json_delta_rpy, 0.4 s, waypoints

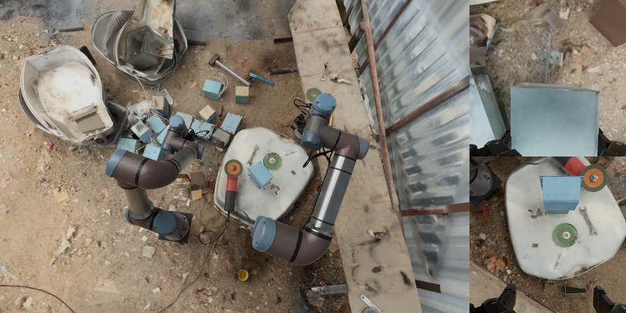R 446 -279 424, -1 0 -100, 71 71 -1, 88. L 495 341 -17, -1 -1 -100, -87 50 0, 85. Camera -58 -27 1615, 30 4 -95, 13 -99 0

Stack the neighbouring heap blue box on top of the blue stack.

{"right": {"position": {"x": 0.0, "y": 0.1, "z": 0.0}, "rotation": {"roll": 0.1, "pitch": -0.1, "yaw": 0.0}}, "left": {"position": {"x": -10.9, "y": -50.4, "z": 181.3}, "rotation": {"roll": 0.1, "pitch": 0.0, "yaw": 0.0}, "grip": 0.51}}
